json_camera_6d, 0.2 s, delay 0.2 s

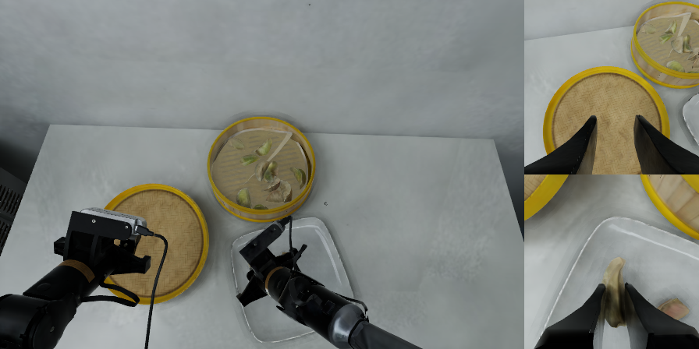R -9 199 712, -30 6 95, 76 -58 28, 17. L -233 101 577, 13 -29 95, 98 20 -7, 32. Camera 777, -1 -43 -90
{"right": {"position": [-0.009, 0.199, 0.712], "rotation": [-0.572, -0.810, -0.133, 0.762, -0.584, 0.281], "gripper": 0.017}, "left": {"position": [-0.233, 0.101, 0.577], "rotation": [0.167, -0.936, -0.311, 0.978, 0.198, -0.068], "gripper": 0.032}}

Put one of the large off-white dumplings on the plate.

{"right": {"position": [-0.005, 0.211, 0.731], "rotation": [-0.590, -0.800, -0.107, 0.758, -0.594, 0.270], "gripper": 0.013}, "left": {"position": [-0.233, 0.101, 0.577], "rotation": [0.166, -0.936, -0.310, 0.978, 0.196, -0.069], "gripper": 0.032}}
